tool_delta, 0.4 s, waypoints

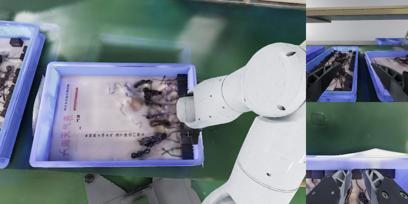R 192 804 189, 18 98 -1, 0 -1 -100, 24. L -515 607 36, 1 25 97, 100 2 -1, 79. Camera 868, 5 93 35, 100 -5 0

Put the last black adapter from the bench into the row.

R482498429501500500501
